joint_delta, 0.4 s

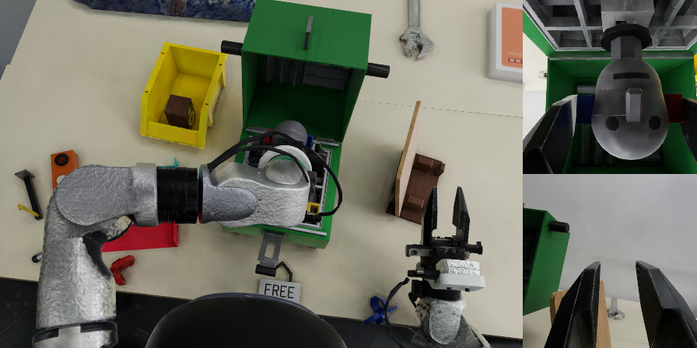R joints -13 -56 39 14 20 -68 -42, 294 -225 176, 84 9 53, 2 -99 15, 22. L joints -104 33 -86 -3 44 -2 -71, 362 -13 146, 72 -5 -70, 7 100 0, 67. Camera 81 -3 683, 40 4 -92, 11 -99 0

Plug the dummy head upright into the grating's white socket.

R500500500500500500500501 L531493475476562544499489
